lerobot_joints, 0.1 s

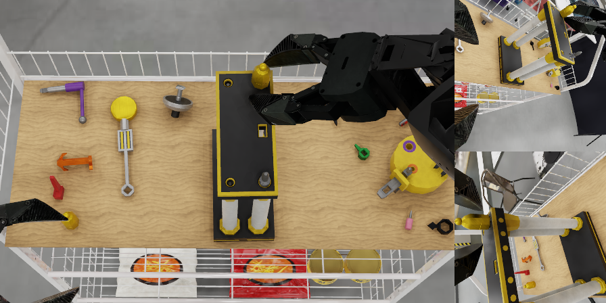R joints -75 -33 72 -76 126 -38 -36, 622 -7 249, 28 73 -62, -93 36 0, 46. L joints -63 85 -90 -111 40 -10 -34, 425 211 188, 32 -77 -55, -94 -18 -30, 78. Camera 238 30 1025, 35 0 -94, 1 -100 0
{"right_j1.pos": -74.6, "right_j2.pos": -32.7, "right_j3.pos": 72.3, "right_j4.pos": -76.4, "right_j5.pos": 125.8, "right_j6.pos": -38.1, "right_j7.pos": -36.2, "right_grip.pos": 49, "left_j1.pos": -62.8, "left_j2.pos": 85.4, "left_j3.pos": -90.5, "left_j4.pos": -110.9, "left_j5.pos": 39.5, "left_j6.pos": -10.0, "left_j7.pos": -33.5, "left_grip.pos": 83}

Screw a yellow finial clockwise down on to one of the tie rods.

{"right_j1.pos": -77.1, "right_j2.pos": -30.0, "right_j3.pos": 74.9, "right_j4.pos": -70.1, "right_j5.pos": 129.1, "right_j6.pos": -35.4, "right_j7.pos": -43.4, "right_grip.pos": 1, "left_j1.pos": -62.8, "left_j2.pos": 85.4, "left_j3.pos": -90.5, "left_j4.pos": -110.9, "left_j5.pos": 39.5, "left_j6.pos": -10.0, "left_j7.pos": -33.5, "left_grip.pos": 83}
